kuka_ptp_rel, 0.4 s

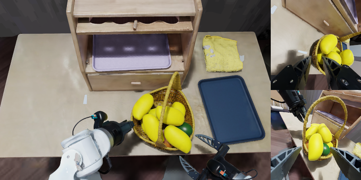R joints -152 -61 118 -136 7 0 41, 259 -192 148, 64 61 -47, 76 -59 26, 82. L joints 101 -78 -69 -132 -99 39 76, 340 21 125, 48 -42 -77, 23 -79 57, 33. Camera 149 1 870, 41 -1 -91, -1 -100 1

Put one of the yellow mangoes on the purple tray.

R: PTP_REL {A1 6.43, A2 2.71, A3 -7.36, A4 2.84, A5 -4.37, A6 2.40, A7 -2.89}
L: PTP_REL {A1 -1.68, A2 -0.82, A3 1.84, A4 4.85, A5 2.50, A6 -0.03, A7 -2.53}
L: GRIP(31.9)
